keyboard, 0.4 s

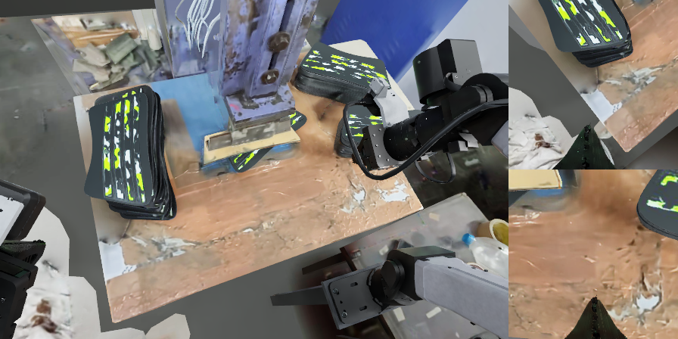R 252 456 244, -25 95 19, 94 20 28, 0. L -188 368 54, 18 83 53, 94 1 -33, 0. Camera 574, 13 90 41, 99 -14 0

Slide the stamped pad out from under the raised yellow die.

R> a11 f7 w50 k3 q1 j1
